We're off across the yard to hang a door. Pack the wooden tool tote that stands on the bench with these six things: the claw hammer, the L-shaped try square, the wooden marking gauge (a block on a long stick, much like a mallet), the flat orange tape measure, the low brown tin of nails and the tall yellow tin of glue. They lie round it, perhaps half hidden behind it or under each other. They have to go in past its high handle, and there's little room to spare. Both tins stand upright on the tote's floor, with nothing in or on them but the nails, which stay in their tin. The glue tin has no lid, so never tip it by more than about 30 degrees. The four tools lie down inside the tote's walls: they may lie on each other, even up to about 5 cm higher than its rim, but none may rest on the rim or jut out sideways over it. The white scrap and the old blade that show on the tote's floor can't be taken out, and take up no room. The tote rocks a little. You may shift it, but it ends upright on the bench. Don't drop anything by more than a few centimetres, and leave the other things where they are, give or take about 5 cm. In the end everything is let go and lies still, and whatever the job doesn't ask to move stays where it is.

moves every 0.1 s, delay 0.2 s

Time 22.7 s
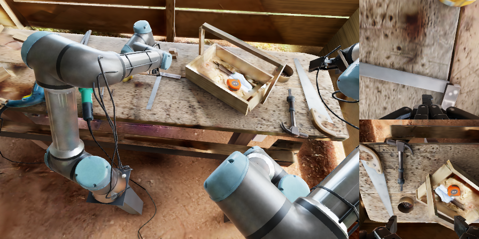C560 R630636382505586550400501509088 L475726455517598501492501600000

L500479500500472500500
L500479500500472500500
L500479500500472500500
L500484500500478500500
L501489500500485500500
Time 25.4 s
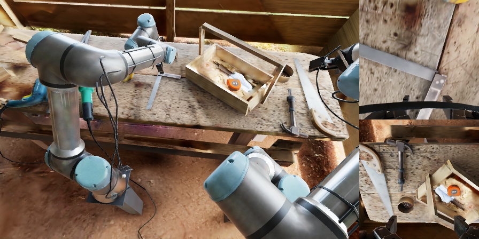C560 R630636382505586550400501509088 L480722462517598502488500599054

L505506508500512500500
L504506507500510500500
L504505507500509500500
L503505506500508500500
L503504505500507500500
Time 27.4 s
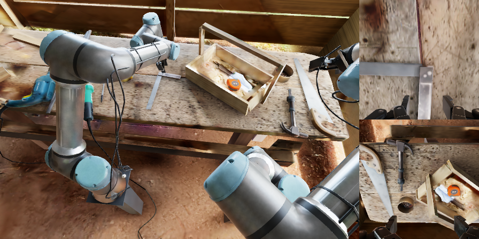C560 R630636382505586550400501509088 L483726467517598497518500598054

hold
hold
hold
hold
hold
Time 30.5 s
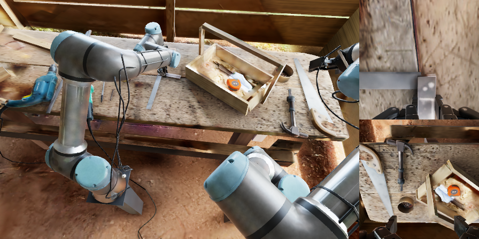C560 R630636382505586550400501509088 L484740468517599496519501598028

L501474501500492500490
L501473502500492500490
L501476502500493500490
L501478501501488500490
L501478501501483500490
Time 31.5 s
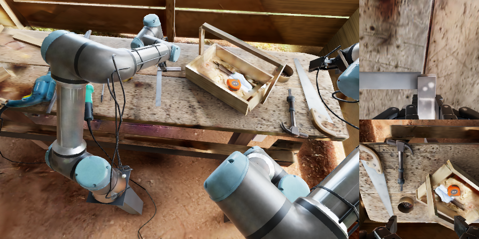C560 R630636382505586550400501509088 L484727468517599501492501600028

L500478501501473500490
L500478501501472500490
L501478501501472500490
L501483501501479500490
L501488500500486500490
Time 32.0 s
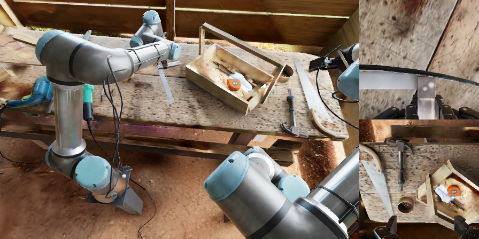C560 R630636382505586550400501509088 L484721468516599505464501593028

L501493500500492500490
L500496500500496500490
L500497500
L500498500
hold
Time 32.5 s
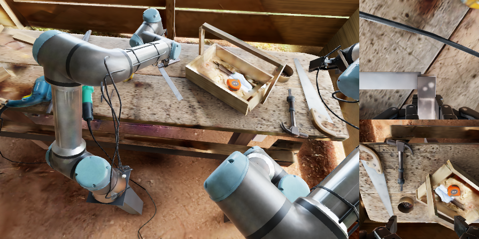C560 R630636382505586550400501509088 L484718468515599507453501588028

hold
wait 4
L507500501500499500490
L524497503500496500490
L549494505499491500490
L577491505499486500490
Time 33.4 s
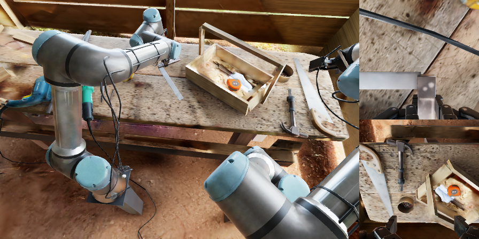C560 R630636382505586550400501509088 L485717468515599508452500588028

L602489503498481499490
L620487498498477499490
L629486492498476498490
L600489491499481499490
L596490487499482499490
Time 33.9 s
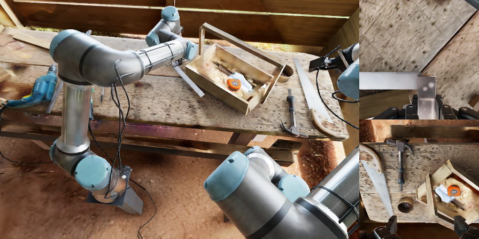C560 R630636382505586550400501509088 L512714468514599509437502578028

L583491486499484499490
L568493487499487499490
L548495490499491499490
L530497493500494499490
L516499496500497500490
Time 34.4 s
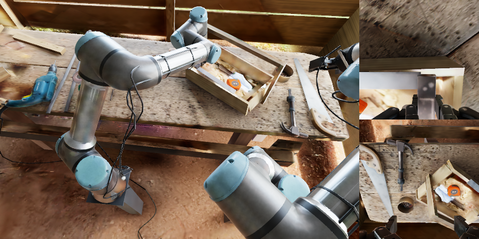C560 R630636382505586550400501509088 L537711463514599510425503566028

L508500498
L504501500
L502501500
hold
hold
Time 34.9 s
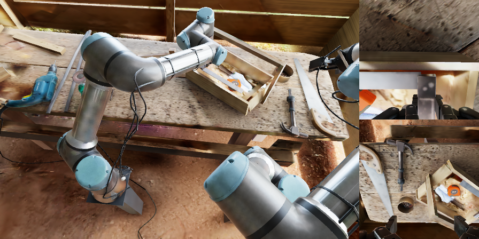C560 R630636382505586550400501509088 L541711462513599511424503564028

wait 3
L501505503
L503510505
L505515507
L507518508
L507520509
L508521509
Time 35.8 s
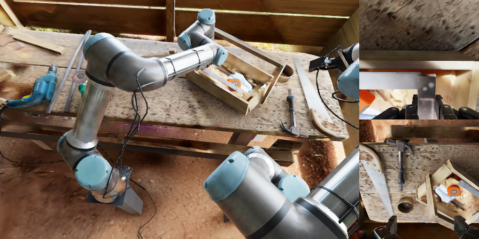C560 R630636382505586550400501509088 L542713463513599510424503564028

L506517507
L505517506
L504518505
L504520505
L504522505
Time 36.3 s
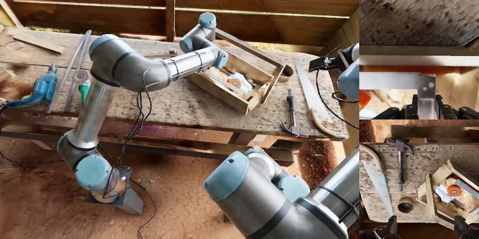C560 R630636382505586550400501509088 L544720465513599510424503564028

L504523505
L504519504
L503520503
L502520502
L501522502
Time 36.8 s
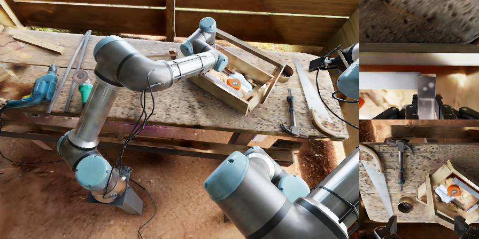C560 R630636382505586550400501509088 L546726466513599510424503564028

L500524501
L500525500
L500525500
L499522500
L499518500
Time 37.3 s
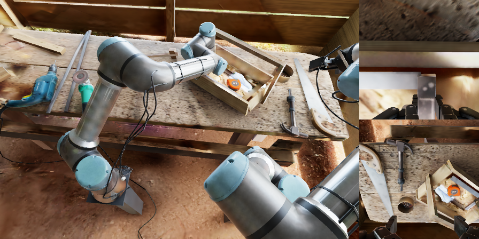C560 R630636382505586550400501509088 L546732467513599511424503564028

L499513499499500499514
L499508499499500499514
L499505499500500499514
L499503500500500499514
L499496500500500500511
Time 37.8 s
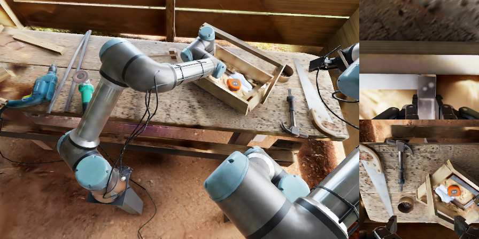C560 R630636382505586550400501509088 L546736467514598510424504564031

L499489500
L499483500
L500477500
L500473501
L500472501
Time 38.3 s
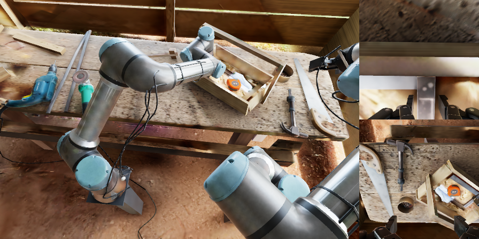C560 R630636382505586550400501509088 L546735467514599510424504564042

L500472501
L500474501
L500474501
L500474500
L500473500
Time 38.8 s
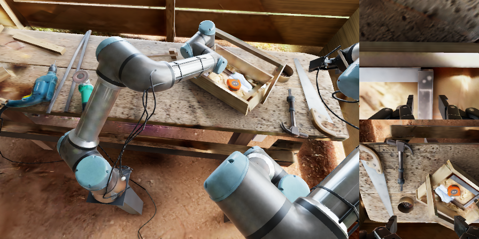C560 R630636382505586550400501509088 L546727467514599510424504564042

L500472500
L501476501
L501477501500500500520
L501478501500500500520
L501482501500500500520
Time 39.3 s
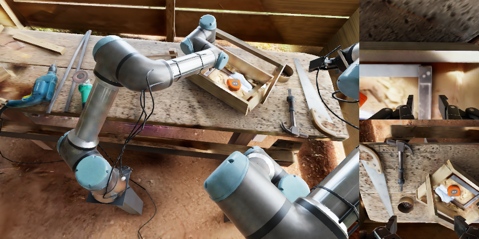C560 R630636382505586550400501509088 L546721467514599510424504564042

L500487500500500500520
L500491500500500500507
L500494500
L500495500
L500496500
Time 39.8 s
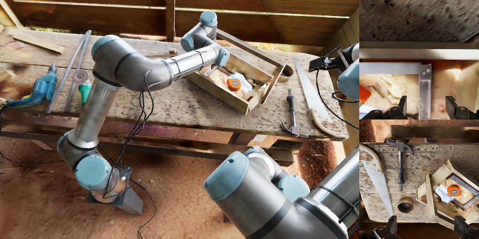C560 R630636382505586550400501509088 L546718467514599510424504564062

L500496501
L500497501
hold
hold
hold
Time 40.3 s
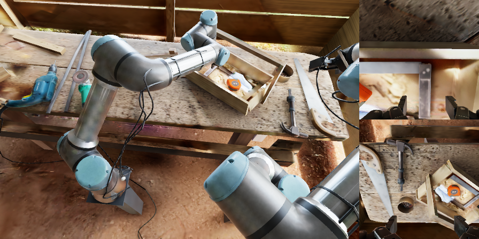C560 R630636382505586550400501509088 L546716467514599510424504564062

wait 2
L486500513501495499500
L450497546501482498500
L400493586501465497500
L406494579501468497500
L369493597501458496500
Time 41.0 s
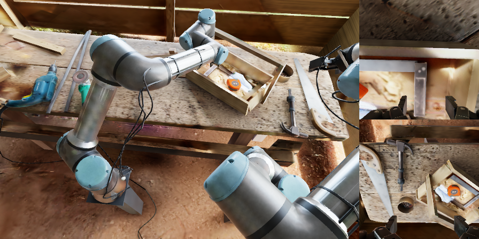C560 R630636382505586550400501509088 L540715473514598512419505558062

L398495572501468497500
L379495576501463496500
L409497554501473497500
L416497547501475498500
L442499530500483499500
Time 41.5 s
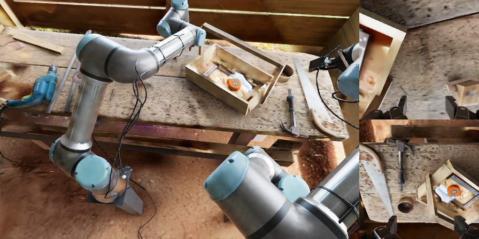C560 R630636382505586550400501509088 L506713500512598518403508523062

L463500519500489499500
L479501510500494500500
L490502505
L495503502
L498503501
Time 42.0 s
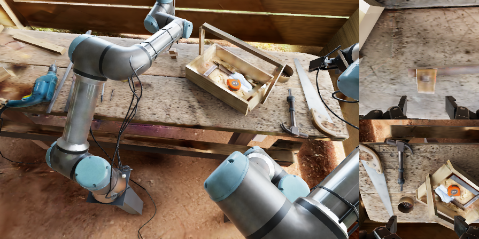C560 R630636382505586550400501509088 L493712508511597520401509510062

L499503500
hold
hold
hold
hold
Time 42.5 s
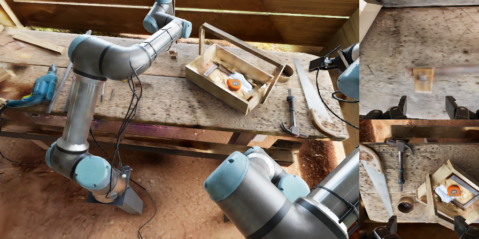C560 R630636382505586550400501509088 L492713508510597520401509509062

hold
R502502501499498499500
R504505502498496498500
R506508503496492497500
R509512504495489495500
R511515505493485494500
R513519506491482493500
R515522507490478492500
R517526508489475492500
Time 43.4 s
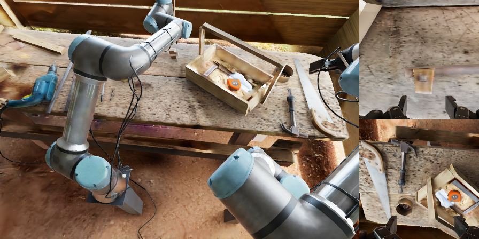C560 R632640383504589546400505498088 L492713508510597520401509509062

R519529509487472491500
R520532510486468491500
R521536511485465491500
R521539511485462491500
R521542512484459492500
